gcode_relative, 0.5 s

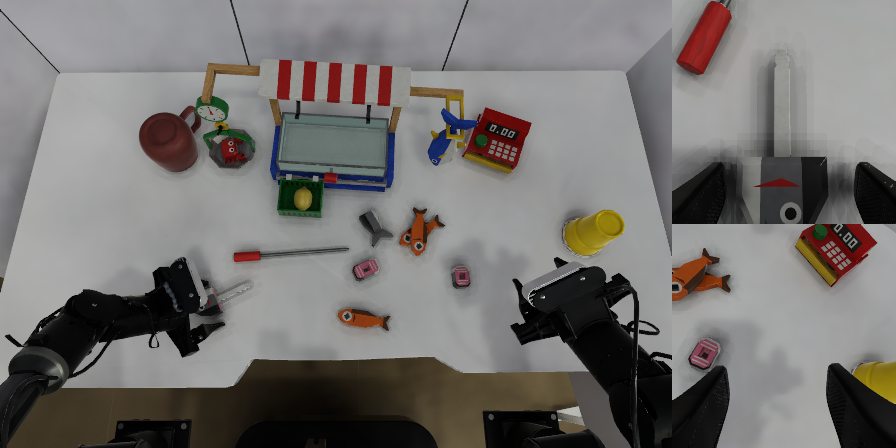R 238 -284 170, 71 8 -70, 40 -87 31, 54. L 226 215 18, 20 -47 -86, -91 -42 2, 71. Camera 127 2 757, 31 -1 -95, -2 -100 0

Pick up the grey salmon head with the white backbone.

T1 G91 G1 X0.0 Y0.0 Z0.0 A0.0 B0.0 C0.0 S54.0
T2 G91 G1 X0.1 Y-0.2 Z-0.1 A0.2 B-0.1 C-0.2 S49.0
